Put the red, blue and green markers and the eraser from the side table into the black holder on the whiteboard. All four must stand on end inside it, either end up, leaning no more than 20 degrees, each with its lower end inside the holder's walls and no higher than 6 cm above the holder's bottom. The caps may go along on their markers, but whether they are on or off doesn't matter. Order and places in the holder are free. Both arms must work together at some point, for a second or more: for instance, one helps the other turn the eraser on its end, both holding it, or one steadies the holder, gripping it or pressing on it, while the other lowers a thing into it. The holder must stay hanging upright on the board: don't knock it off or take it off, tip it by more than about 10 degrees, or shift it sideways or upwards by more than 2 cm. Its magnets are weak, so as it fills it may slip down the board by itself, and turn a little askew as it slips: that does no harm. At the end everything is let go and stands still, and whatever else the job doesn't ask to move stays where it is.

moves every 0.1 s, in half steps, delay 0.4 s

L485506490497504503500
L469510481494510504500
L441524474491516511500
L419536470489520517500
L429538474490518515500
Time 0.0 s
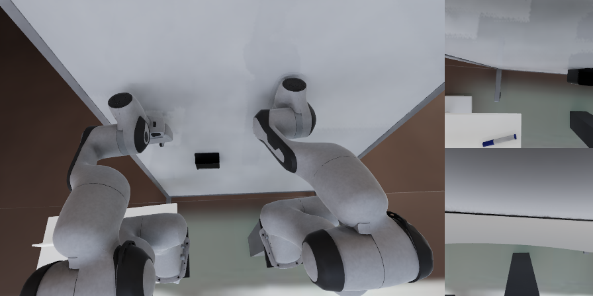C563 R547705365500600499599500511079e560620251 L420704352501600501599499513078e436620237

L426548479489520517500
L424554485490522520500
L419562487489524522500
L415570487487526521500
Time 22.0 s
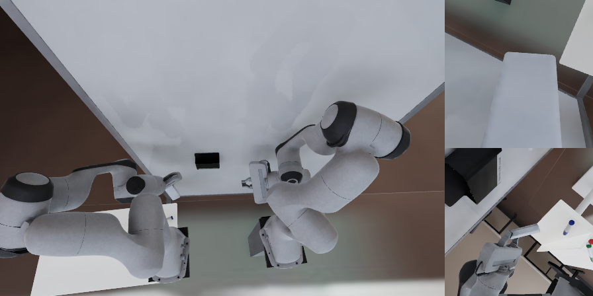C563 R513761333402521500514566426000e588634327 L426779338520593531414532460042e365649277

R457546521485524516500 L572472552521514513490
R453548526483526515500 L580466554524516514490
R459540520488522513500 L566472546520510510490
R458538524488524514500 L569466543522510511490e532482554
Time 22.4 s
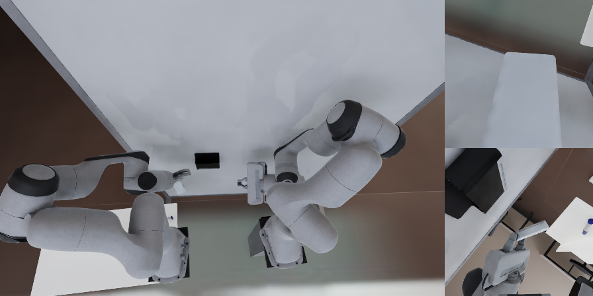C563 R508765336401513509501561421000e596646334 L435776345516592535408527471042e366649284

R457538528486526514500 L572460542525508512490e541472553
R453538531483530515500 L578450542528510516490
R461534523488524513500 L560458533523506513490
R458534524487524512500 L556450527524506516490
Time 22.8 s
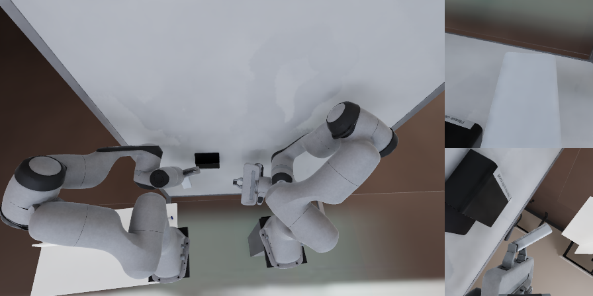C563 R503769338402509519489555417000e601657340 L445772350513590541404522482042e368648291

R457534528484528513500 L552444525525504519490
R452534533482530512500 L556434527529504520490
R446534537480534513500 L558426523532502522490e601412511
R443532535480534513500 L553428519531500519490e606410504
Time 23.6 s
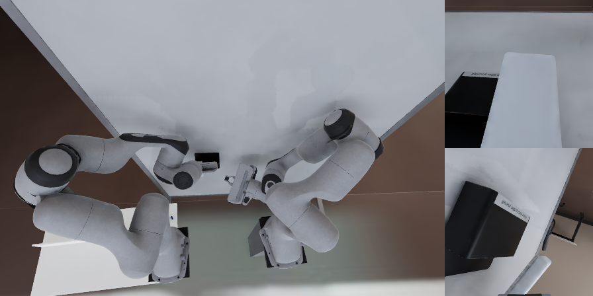C563 R493776347410504543461537415000e605677346 L464756357505580559400509497042e380639298

R464514524486522507500 L515470510516492504490e548464487
R470514522487520506500 L509478510513492501490e541470489
R472512521488520504500 L504484510510492497490
R475510520488520504500 L501488509510494497490
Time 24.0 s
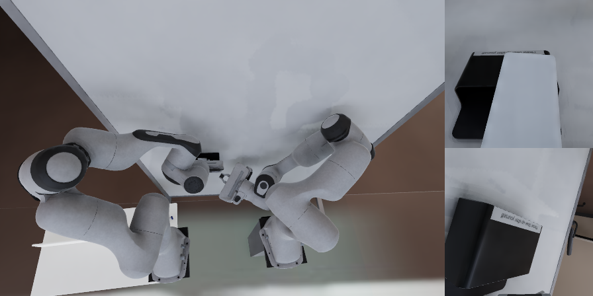C563 R487778351416504555448526419000e606687348 L468750358499574567400500499042e388631297

R476508516490518503500 L501490509508494497490
R477508514490516503500e491536505 L501490509506494496490
R479508515490516503500e491534507 L501490509506494496490e532478489
R482506512493514501500 L501490509506494496490e530478489
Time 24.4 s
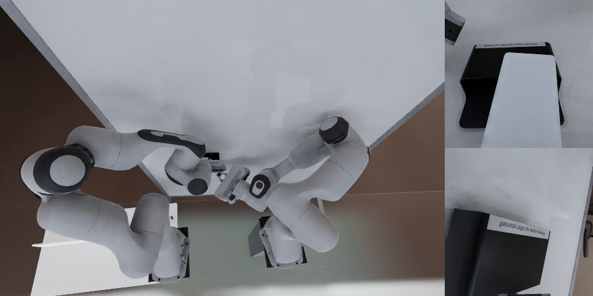C563 R484779354421506561441519421000e606692348 L469748358497573568400498499042e392629296

R482506508496510500500 L500494506505496498490
R485506505498506499500 L500498504
R486506503
R486506503 L500498504
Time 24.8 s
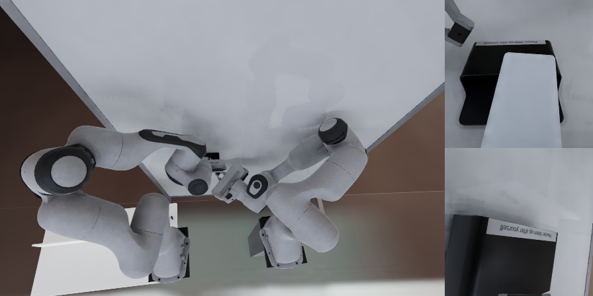C563 R483779355425508565436515425000e605694349 L469747358497571570400499497042e393628296

R486506503 L502498505
R486506503 L504496506
R488506502 L502496505
R493504501 L503498503
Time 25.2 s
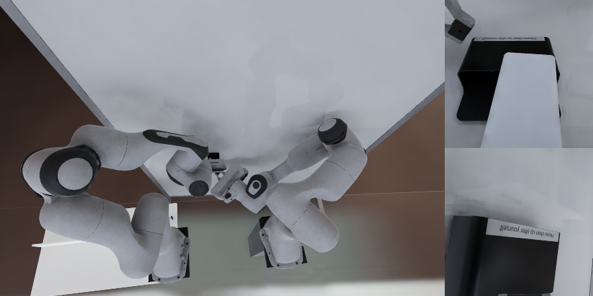C563 R483779356426508566435514425000e605695349 L469747358496571571400499496042e397626295

hold
hold
R504498501
R506498500
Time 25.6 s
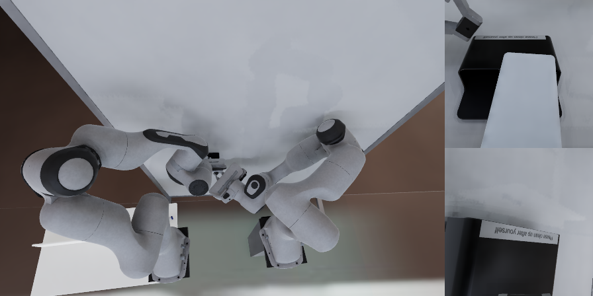C563 R481780356426508567434514426000e604697349 L469747359496571571400499495042e397625295

R504498500
R505498509 L503498503504500495490
R509498516 L504498510510500491490
R508498523499498502500 L505496519515500489490
R508496527 L506498528519498486490
R508496523 L508498540515498489490e514502525
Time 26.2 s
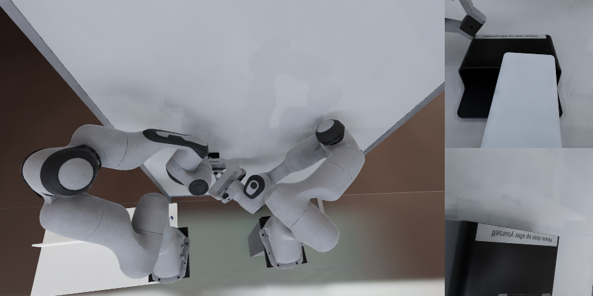C563 R480780356427508567434514426000e604698349 L469747359496570571400499496042e397625295

R510496519 L511500548513498490490e521502532
R509498514495496502500e494470504 L510500549509498495490
R510498513495496502500e494468504 L509502547507498499490
R510498513496496500500 L507508535
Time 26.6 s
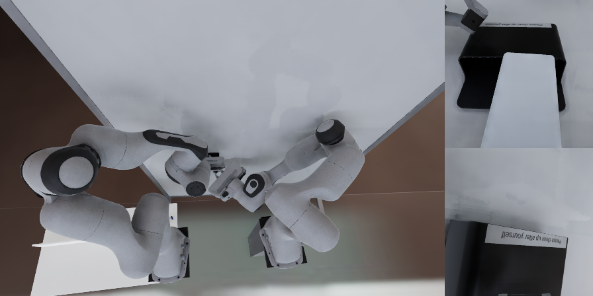C563 R480780359427507568433515427000e604698349 L468747362500566576400505496042e397626296

R508496512496494500500 L507512526
R508496512496494500500 L507518516
R506496511496494500500 L504522510
R506496513496494500500 L506530507e537500532
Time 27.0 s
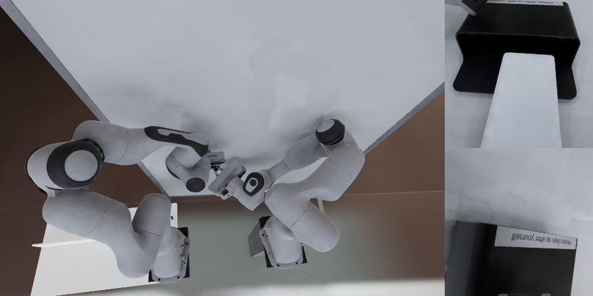C563 R481780361428507569432515428000e604698350 L469747369501564577400507495042e398627300

R506496513496494500500 L504536506e534504538
R506496511497494501500 L505546504
R508496512497494501500 L506554507
R508496512497494501500 L507556505
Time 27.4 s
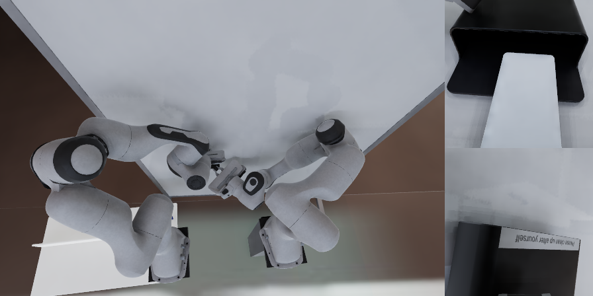C563 R481780362428507569432514428000e604697350 L469750370501564577400508495042e399628304

R508496512497494501500 L511554504
R508496512 L514550503e503540557
R506496511 L514538503e502532544
R506496511 L514532503
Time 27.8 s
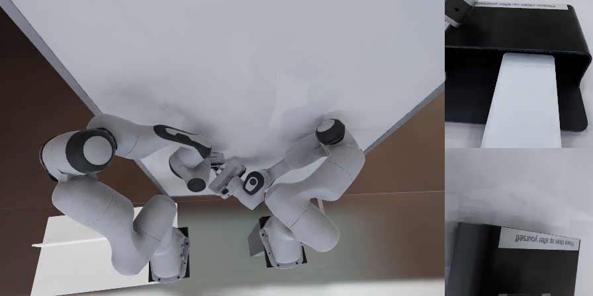C563 R481780362428508569433514427000e604697350 L468757370500563578400506495042e402631310

R506496513 L511526504
R506496513 L511526504
R506496513 L509526504
R506496513 L512522503e508518527
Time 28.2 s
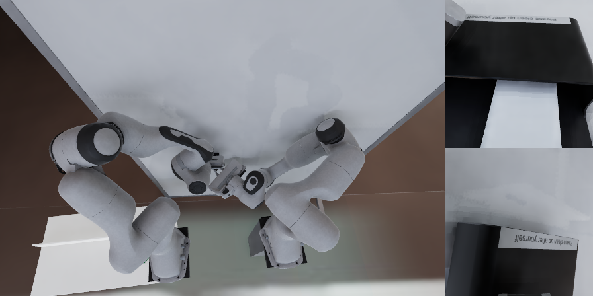C563 R481780362427508568434514426000e603696350 L468763370500563577400506495042e403634316

R506496513 L512524503e513518527
R506496513 L514524503
R506496513 L514518503
R506496513 L512514503
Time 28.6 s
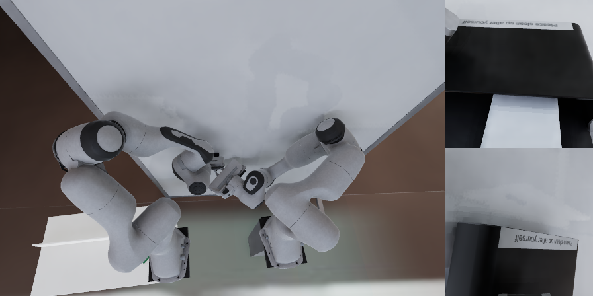C563 R481780362427508568434514426000e603696350 L468766371500563577400506495042e403636319

R506496513 L512510503
R506496513 L510508502
R506496513 L510508502
R506496513 L510508502
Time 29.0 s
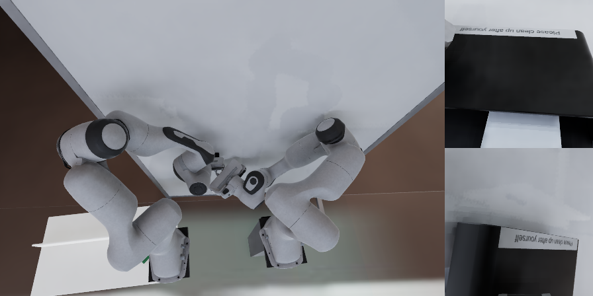C563 R481780362427508568434514426000e603696350 L468768371500563577400506495042e404637320

R506496513 L508508501
R506496513 L508506501501500498514
R506496513 L504504501501500498511
R506496513 L501500503501500498511
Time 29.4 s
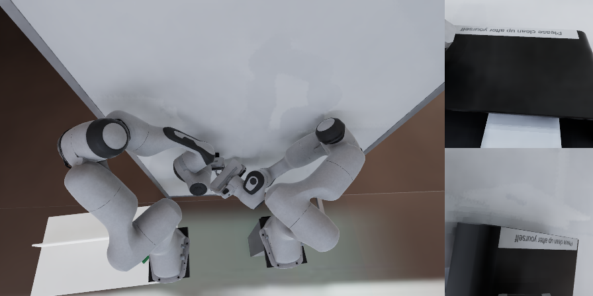C563 R481780362427508568434514426000e603696350 L468768371500563578400506495042e404638321

R506496513
R506496513
R506496513
R506496513
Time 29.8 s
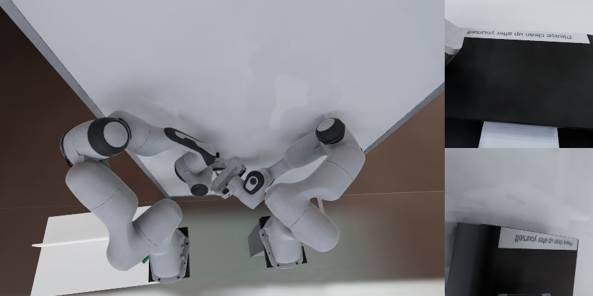C563 R481780362427508568434514426000e603696350 L470769371501562578400508495051e404639323

R506496513
R506496513
R506496513
R506496513 L496498499
R506496513 L496498499
R506496513 L496498499
R506496513 L496498499
R506496513 L496498499
R506496513 L496498499
R506496513 L496498499
R506496513
R506496513
R506496513
R506496513
R506496513
R506496513
R506496513
R506496513
R506496513
R506496513 L499486487
R506496513 L500476474
R506496513 L498470467495494496500
R506496513 L493468463492488493500e526448450
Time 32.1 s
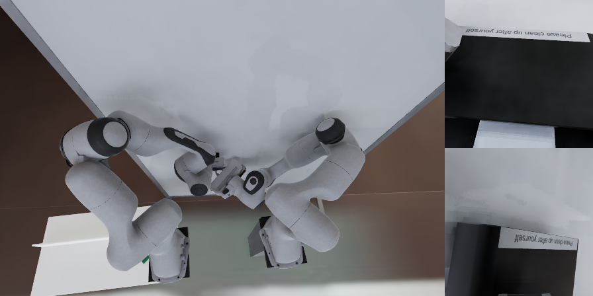C563 R481780362427508568434514426000e603696350 L469769371501562578400508495051e404639322

R506496513 L479478468486478486500e519454452
R506496513 L468488472482470480500
R506496513 L455500473477462476494
R506496513 L447508472474458474494
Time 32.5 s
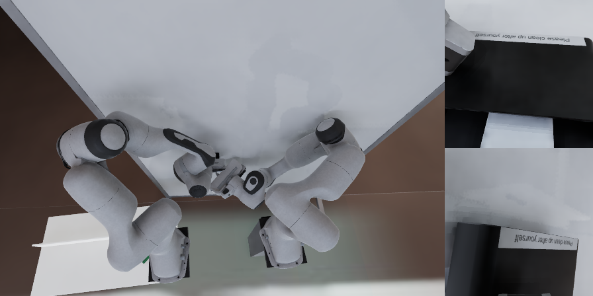C563 R481780362427508568434514426000e603696350 L470766367503564577401511494051e404636319

R506496513 L439516469473456472500
R506496513 L434520467473456472505e461500469
R506496513 L428524465473456472500e458502470
R506496513 L425528461473454472500
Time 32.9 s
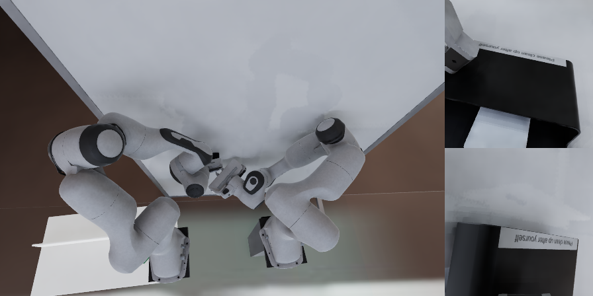C563 R481780362427508568434514426000e603696350 L464765362499571570405520478040e404631312

R506496513 L421530460472456474500
R506496513 L419532459474456474500
R506496513 L442524472480468481500
R506496513 L445524471482468480500e459514479
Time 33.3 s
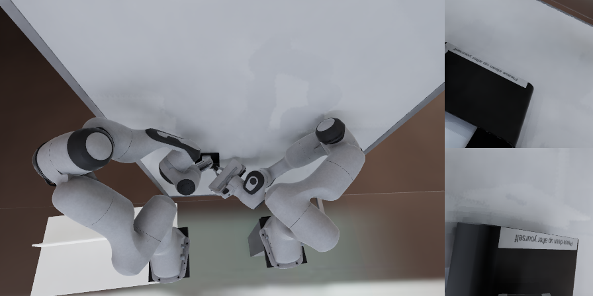C563 R481780362427508568434514426000e603696350 L453769356497581559415529456043e397631307

R506496513 L445526469483468478500
R506496513 L455524473486472481500
R506496513 L445526469486472481500
R506496513 L441526465485470479500
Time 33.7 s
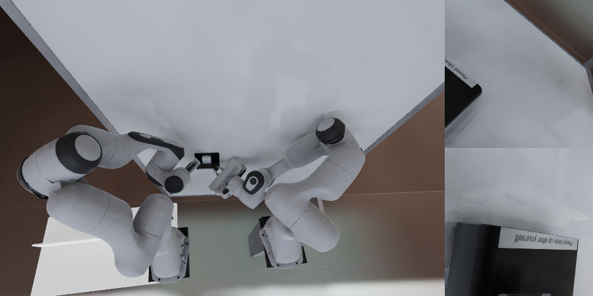C563 R481780362427508568434514426000e603696350 L441772350495588548429531437043e391631301

R506496513 L448526468487472480500
R506496513 L445528465487470478500
R506496513 L443528464488470476500
R506496513 L451528467488472476500
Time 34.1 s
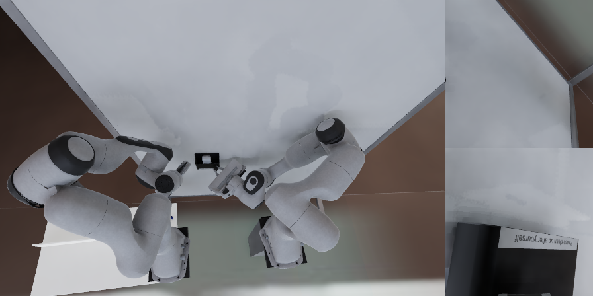C563 R481780362427508568434514426000e603696350 L432775344496592540441530425043e387632297

R506496513 L449530466488470476500
R506496513 L447534466490468477500
R506496513 L449534471492472477500e425554440
R506496513 L448536464493470475500e422558430
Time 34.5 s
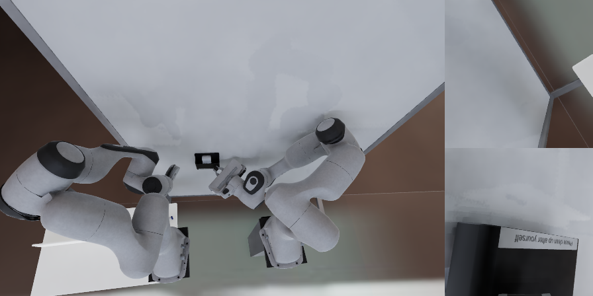C563 R481780362427508568434514426000e603696350 L422778335499595532456528415043e383633291

R506496513 L447536459493470474500
R506496513 L446538457493472475500
R506496513 L446540452494474476500
R506496513 L447542449494474476500e441560420
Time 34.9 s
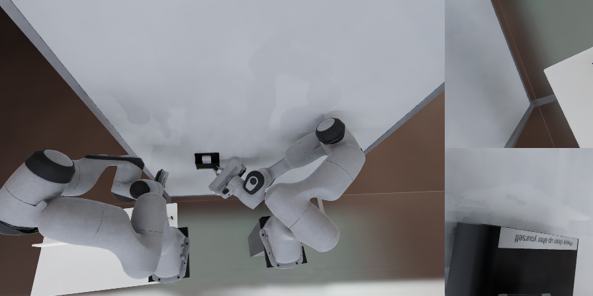C563 R481780362427508568434514426000e603696350 L413780327502597525474525407043e378635283

R506496513 L450542448496474477500e446560420
R506496513 L454544443496472477500
R506496513 L456544437496472477500
R506496513 L459546436496472477500
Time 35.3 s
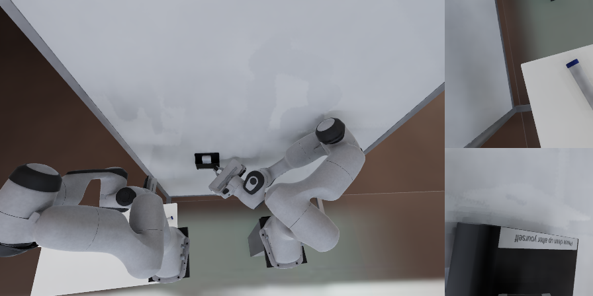C563 R481780362427508568434514426000e603696350 L404783317507597521492522403043e373638273

R506496513 L471540460499482482500e464554440
R506496513 L474542457500482485500e465556436
R506496513 L477546450500478483500
R506496513 L474550436499474480500
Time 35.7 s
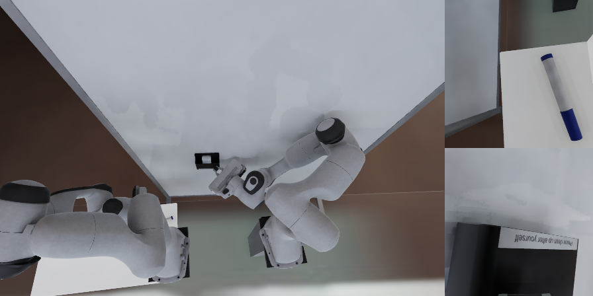C563 R481780362427508568434514426000e603696350 L397786305513597519510518402043e371641263

R506496513 L479546451500480485500
R506496513 L480550447500480485500
R506496513 L484552442500478483500
R506496513 L485556431501474481500
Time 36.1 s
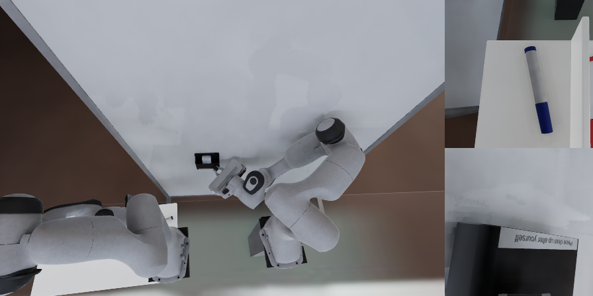C563 R481780362427508568434514426000e603696350 L394788296517597519523515404043e370644256

R506496513 L486552445502480486500e475562445
R506496513 L490558440502480486500
R506496513 L494562435502478484500
R506496513 L494566424502474484500
